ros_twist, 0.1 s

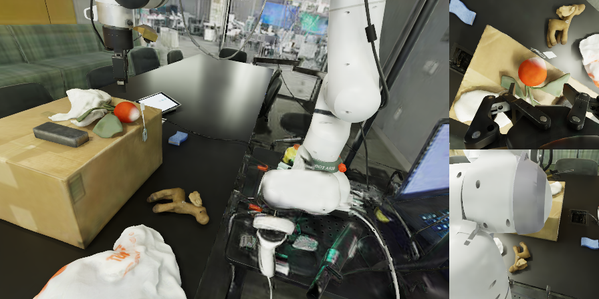R 627 97 388, 0 0 -100, -56 83 0, 88. Camera 162 653 629, 18 -83 -53, -95 -29 14

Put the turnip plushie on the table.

twist: {linear: {x: 0.001, y: -0.005, z: -0.124}, angular: {x: 0.00, y: -0.02, z: -0.04}}
gripper: {position: 0.088}
